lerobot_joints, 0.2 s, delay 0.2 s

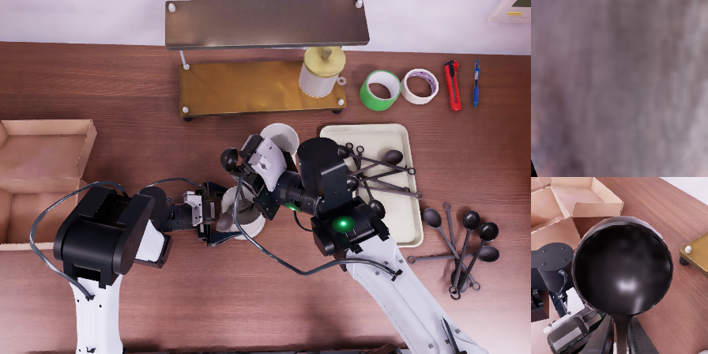R joints 24 87 59 -7 -34 -14, 349 15 227, 39 79 -47, 86 -49 -11, 11. L joints -13 138 38 89 73 10, 314 17 51, 9 -100 -4, -100 -9 0, 84. Camera 150 2 864, 29 -5 -96, -1 -100 5
{"right_j1.pos": 24.0, "right_j2.pos": 86.7, "right_j3.pos": 59.2, "right_j4.pos": -7.0, "right_j5.pos": -33.9, "right_j6.pos": -14.1, "right_grip.pos": 12, "left_j1.pos": -13.0, "left_j2.pos": 137.8, "left_j3.pos": 38.1, "left_j4.pos": 88.9, "left_j5.pos": 72.8, "left_j6.pos": 10.5, "left_grip.pos": 89}

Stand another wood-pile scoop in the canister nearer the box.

{"right_j1.pos": 24.5, "right_j2.pos": 91.8, "right_j3.pos": 55.2, "right_j4.pos": -3.2, "right_j5.pos": -35.2, "right_j6.pos": -15.7, "right_grip.pos": 0, "left_j1.pos": -13.0, "left_j2.pos": 137.8, "left_j3.pos": 38.1, "left_j4.pos": 88.9, "left_j5.pos": 72.8, "left_j6.pos": 10.5, "left_grip.pos": 75}
